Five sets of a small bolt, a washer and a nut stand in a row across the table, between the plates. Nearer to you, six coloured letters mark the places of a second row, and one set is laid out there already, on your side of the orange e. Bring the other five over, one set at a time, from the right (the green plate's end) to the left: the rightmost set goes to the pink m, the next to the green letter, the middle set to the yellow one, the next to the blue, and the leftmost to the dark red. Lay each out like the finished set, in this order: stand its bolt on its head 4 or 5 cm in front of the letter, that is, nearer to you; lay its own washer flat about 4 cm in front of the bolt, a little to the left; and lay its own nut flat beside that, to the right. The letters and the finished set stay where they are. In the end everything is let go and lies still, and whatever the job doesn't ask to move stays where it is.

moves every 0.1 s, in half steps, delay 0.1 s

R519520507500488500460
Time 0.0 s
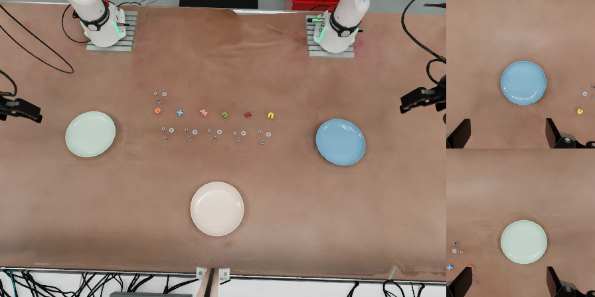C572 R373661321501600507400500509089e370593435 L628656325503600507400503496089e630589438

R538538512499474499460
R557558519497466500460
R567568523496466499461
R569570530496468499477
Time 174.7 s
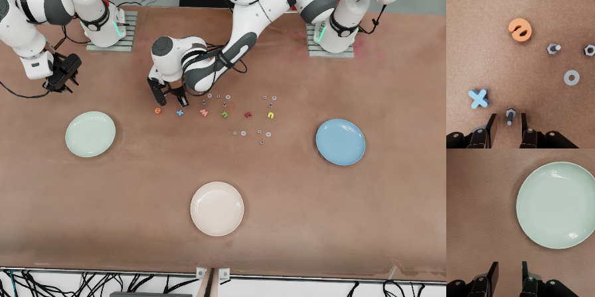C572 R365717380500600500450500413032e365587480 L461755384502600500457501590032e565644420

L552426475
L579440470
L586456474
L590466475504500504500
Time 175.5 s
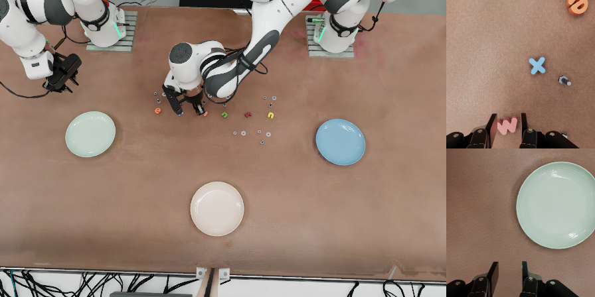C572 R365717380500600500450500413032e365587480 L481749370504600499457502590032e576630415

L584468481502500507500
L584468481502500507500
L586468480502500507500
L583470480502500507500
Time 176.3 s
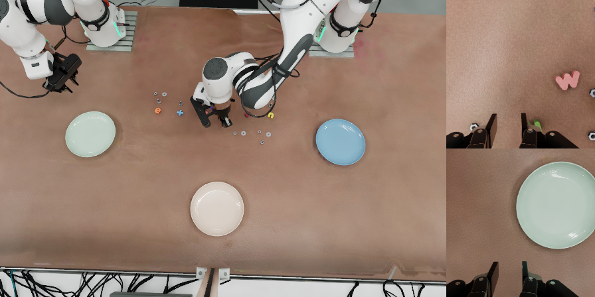C572 R365717380500600500450500413032e365587480 L505749359504600500457502590032e588620411

L582472476500498508500
L573472479500498508500
L556472487499500507500
L542482493499500507500
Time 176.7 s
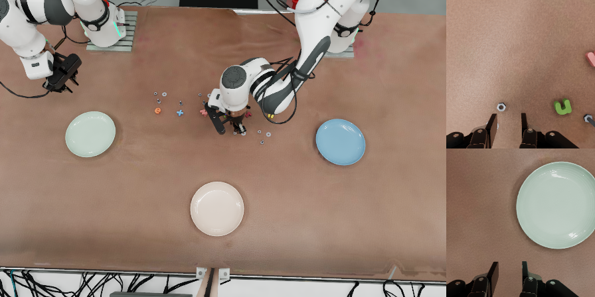C572 R365717380500600500450500413032e365587480 L518749352504600501457500590032e594616410

L531490499497500509500
L524494501497500509500
L523496500497498509500
L518492498497498506500
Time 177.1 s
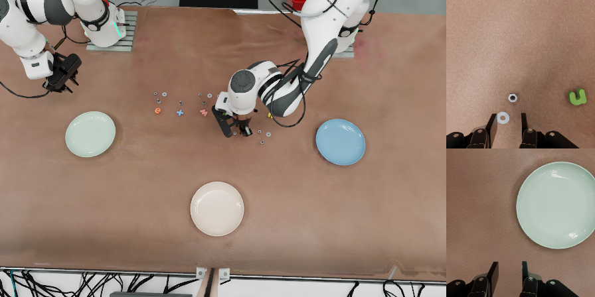C572 R365717380500600500450500413032e365587480 L522751351503600501457500590032e596616409

L516490498497500506500
L513490498497500506500
L511492497497500509500
L513494495497500509500
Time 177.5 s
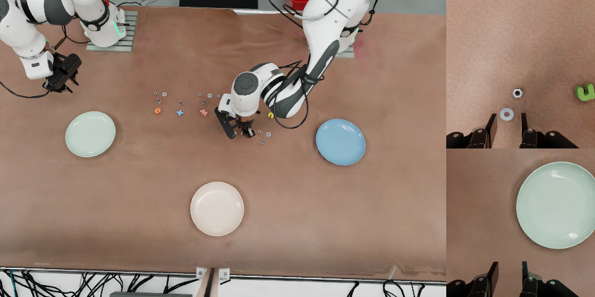C572 R365717380500600500450500413032e365587480 L524752351504600502457500590032e597616409

L508492497497500509500
L504488498496500507500
L500486500497500506500
L497484500497500506500
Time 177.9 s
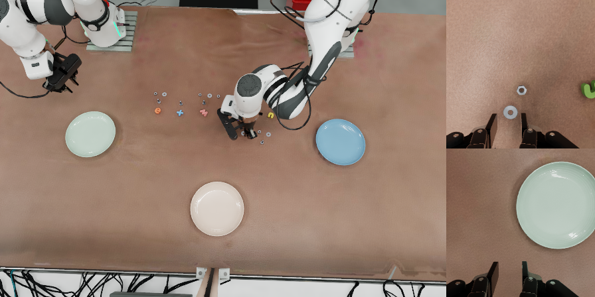C572 R365717380500600500450500413032e365587480 L526753350503600502457500590032e597616409

L497484500497500506500
L497484500497500506500
L499484501497500506500
L503484503
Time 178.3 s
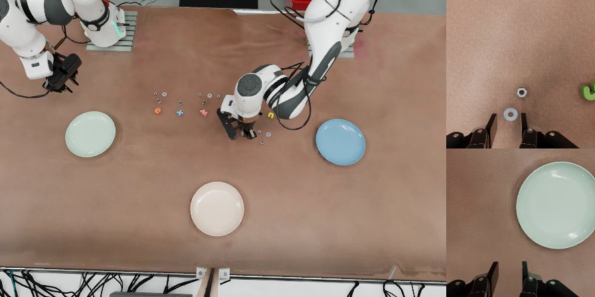C572 R365717380500600500450500413032e365587480 L525753349502600501457500590032e597615409

L506486506
L506488506
L502494504
L499498504
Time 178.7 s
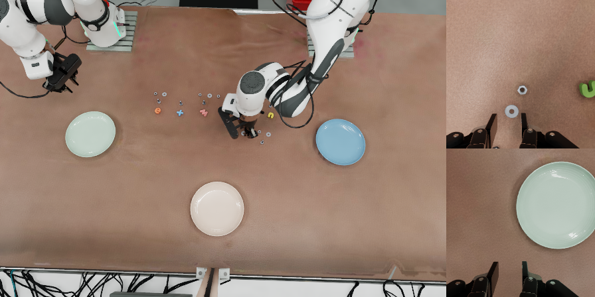C572 R365717380500600500450500413032e365587480 L526751350501600500457501590032e598614410

L496502502
L496504502
L496504499
L496504499
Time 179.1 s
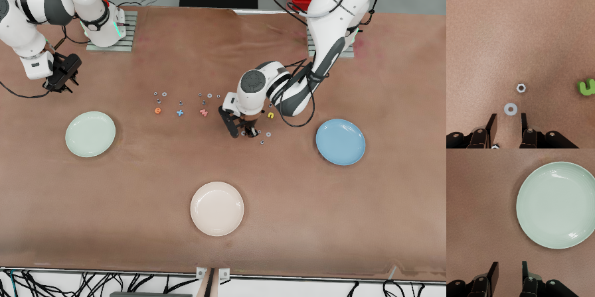C572 R365717380500600500450500413032e365587480 L526751350501600500457500590032e598613410

L496504499
L497504497
L497504497
L497504497
L497504497
L496504499
L496504499
L496504499
L497504497
L497504497
L497502497
L497500497
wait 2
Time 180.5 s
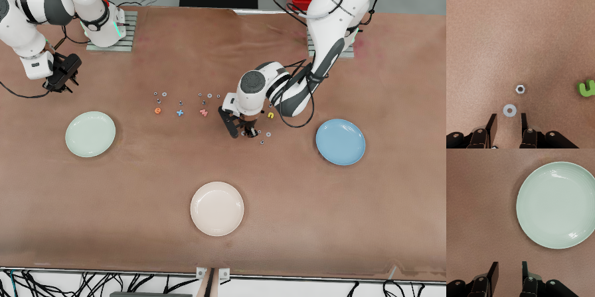C572 R365717380500600500450500413032e365587480 L525751350500600500457500590032e598614410

hold
L500506500
L499512499
L499516499
L497520497
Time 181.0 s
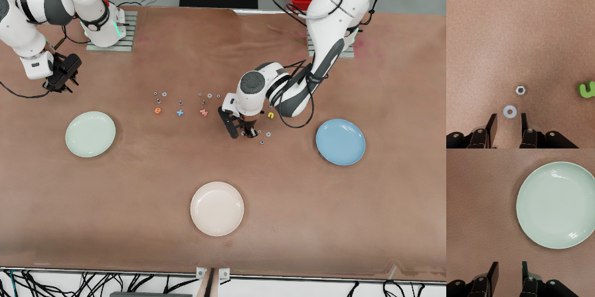C572 R365717380500600500450500413032e365587480 L525752350500600501457500590032e598614409

L498522496
L498522496
L501518496
L503516494
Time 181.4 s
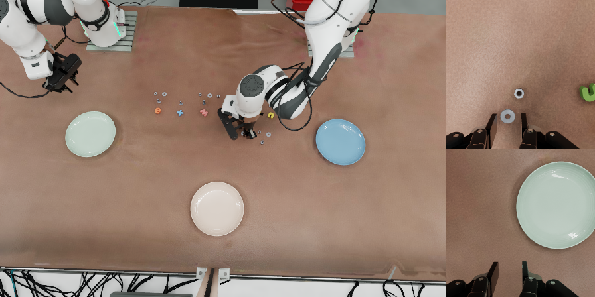C572 R365717380500600500450500413032e365587480 L525755351500600501457499590032e597616408

L504512493
L504508493
L505506491
L505506491
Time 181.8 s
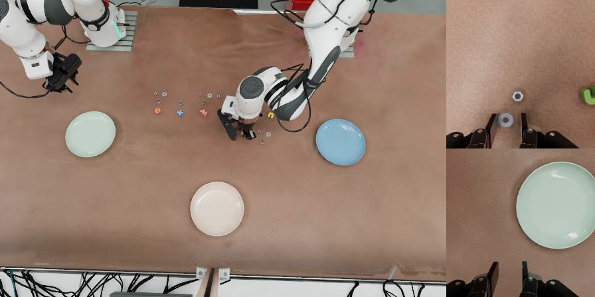C572 R365717380500600500450500413032e365587480 L524757351499600502457498590032e597617407

L505506491
L505506491
L505506491
L507506493
L507504493
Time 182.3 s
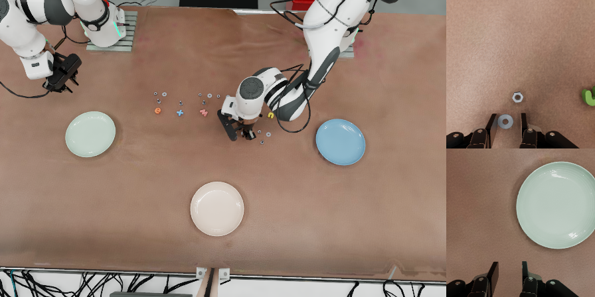C572 R365717380500600500450500413032e365587480 L524758351499600502457498590032e597618407

L507502493
L506502494
L506502494
L504502496
L503502497
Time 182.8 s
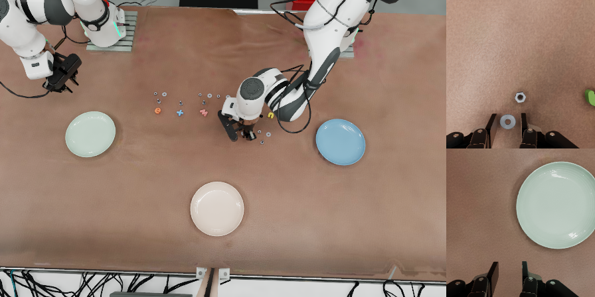C572 R365717380500600500450500413032e365587480 L525758350499600502457498590032e597618407

hold
hold
hold
hold
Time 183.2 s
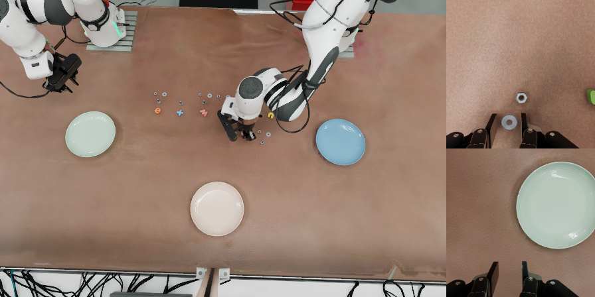C572 R365717380500600500450500413032e365587480 L525758350500600500458500591032e596618407

hold
L504502501500498500468
L504500501500498500468
L504500501500498500470
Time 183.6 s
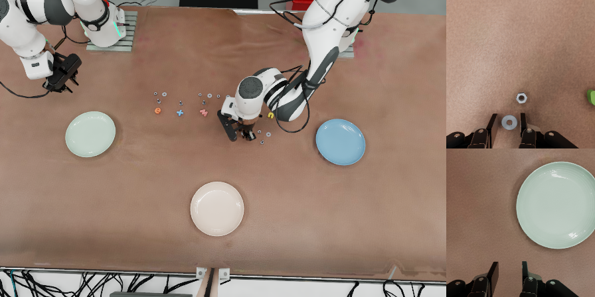C572 R365717380500600500450500413032e365587480 L524757349500600500458500591019e596618407

L506496503500498500482
L506496503501498499482
L504496504501498499482
L504496504
L504496504
L504496504
L504496504
L504496504
L504496504
L504496504
L504496504
L504496504
L504496504
L503496506
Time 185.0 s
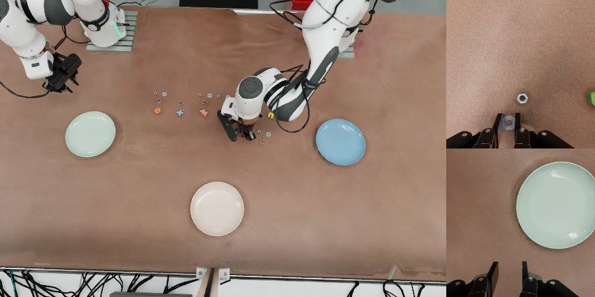C572 R365717380500600500450500413032e365587480 L525758349501600500457500590019e596618407

L502496504
L500496503
L500496503
L499496501
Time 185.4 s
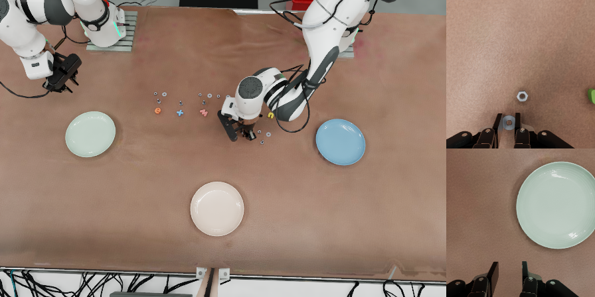C572 R365717380500600500450500413032e365587480 L525757350501600500457500590019e596617408

L499496501
L499496501
L499496501
L499496501
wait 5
L499488501
L499472501
L497448503
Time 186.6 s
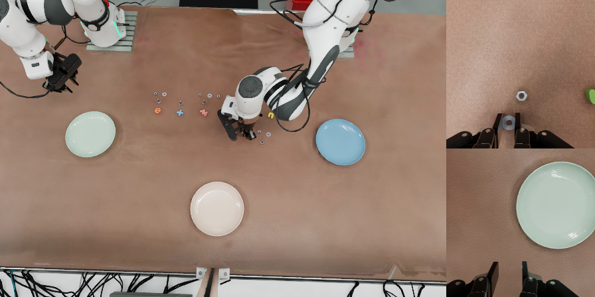C572 R365717380500600500450500413032e365587480 L525756350501600500457500590019e597616409

L496430504
L475434520
L457448536
L449468542
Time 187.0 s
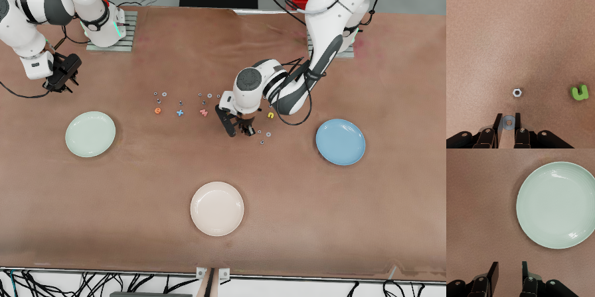C572 R365717380500600500450500413032e365587480 L522746352501600500457500590019e597613412

L437490548
L429502551
L422506550
L437506531
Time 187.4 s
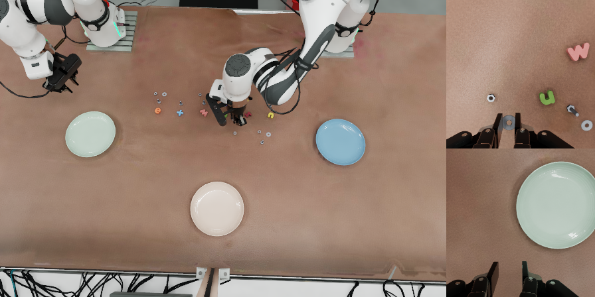C572 R365717380500600500450500413032e365587480 L514744360501600500457500590019e595611415

L433508527
L426510526
L414514532
L427518521
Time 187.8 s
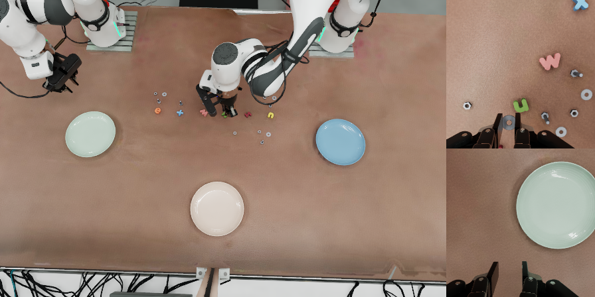C572 R365717380500600500450500413032e365587480 L505742369501600500457500590019e591612417

L423522526
L419522527
L412522532
L425522520
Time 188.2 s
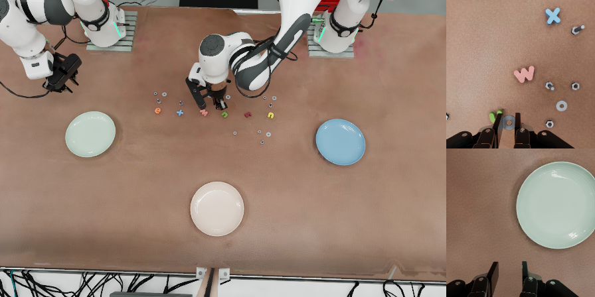C572 R365717380500600500450500413032e365587480 L495742376501600500457500590019e587614419

L421522522
L418522524
L410522530
L425522520
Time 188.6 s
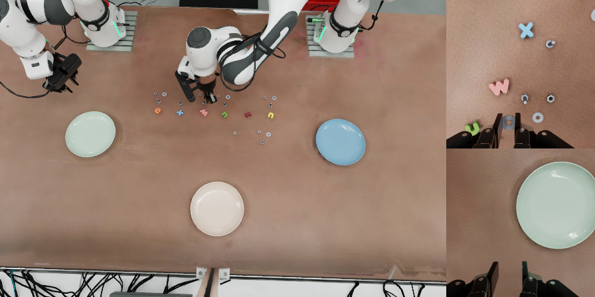C572 R365717380500600500450500413032e365587480 L486742383501600501457499590019e582617420

L421524522
L417524523
L410524527
L425526517
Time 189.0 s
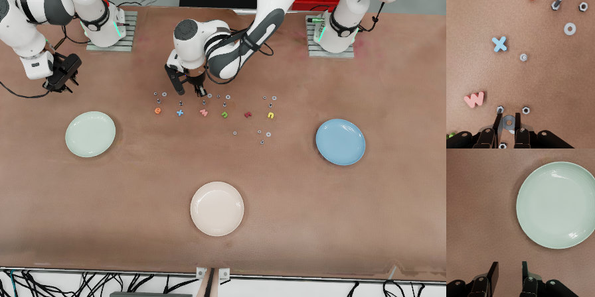C572 R365717380500600500450500413032e365587480 L476742390501600502457499590019e577621422

L425536517
L431546511
L441548504
L453558494
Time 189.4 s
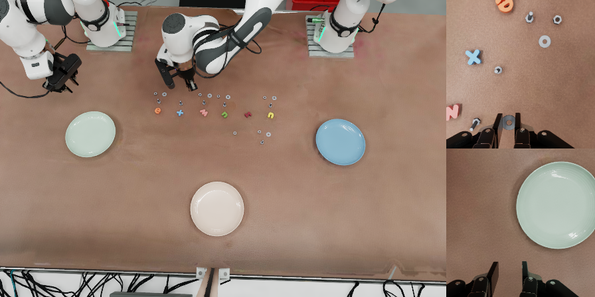C572 R365717380500600500450500413032e365587480 L469743395500600502457498590019e573625424

L469562484
L478560476494500500490
L482556472493500499490
L481550471492500500490
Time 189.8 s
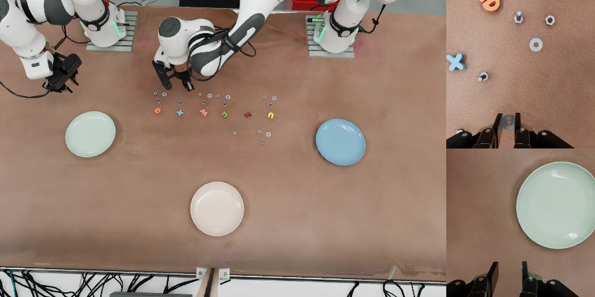C572 R365717380500600500450500413032e365587480 L467749398501600504457497590019e570630423

L480544472490500502490
L480544472492502503490
L478544474492502503490
L478542474492502503490
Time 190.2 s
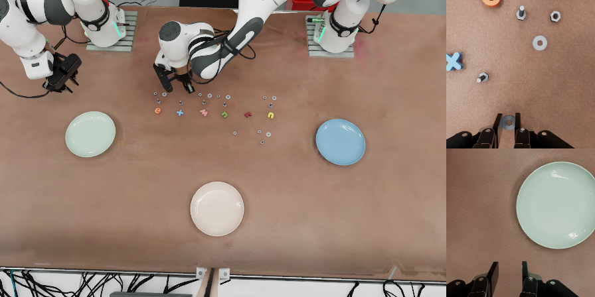C572 R365717380500600500450500413032e365587480 L467752397502600504456497590019e569632423

L478540474492502503490
L478538474492502503490
L478534474492502503490
L478532474492502503490
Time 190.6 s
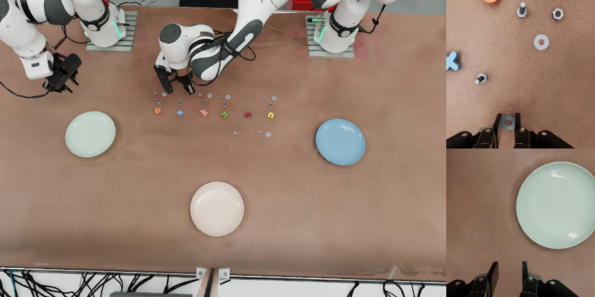C572 R365717380500600500450500413032e365587480 L467753397502600504456497590019e568633423

L478532474492502503490
L478530474492502503490
L478530474492502503490
L478530474492502503490
L480526481492500503490
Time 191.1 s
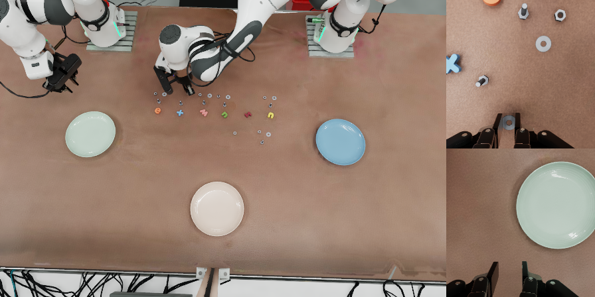C572 R365717380500600500450500413032e365587480 L466755396502600503457498590019e568634423

L484520488
L490508493
L497502497
hold
